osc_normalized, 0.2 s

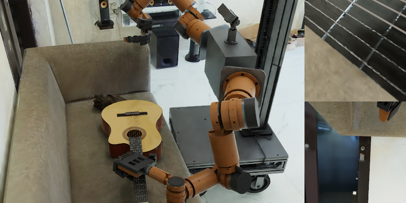R 438 -301 477, 96 26 -9, 14 -74 -66, 150, tips -94 -46 167, -183 -207 116, -160 -231 112, -37 -90 43, -19 -109 35. L 470 413 55, 0 0 -100, 98 -18 0, 0, tips -100 88 134, -88 92 115, -44 80 105, -37 91 42, -18 109 35. Camera 501 1559 1279, -9 -82 -56, -99 11 0

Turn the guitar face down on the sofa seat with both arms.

[0.063, 0.233, 0.027, 0.076, 0.046, -0.043, -1.00, 0.000, 0.000, 0.000, 0.000, 0.000, 0.000, 0.000, 0.000, 0.000, 0.000, 0.000, 0.000, 0.000, 0.000, 0.000, 0.004, -0.004, 0.008, 0.000, 0.000, 0.000, 1.00, 0.000, 0.000, 0.000, 0.000, 0.000, 0.000, 0.000, 0.000, 0.000, 0.000, 0.000, 0.000, 0.000, 0.000, 0.000]
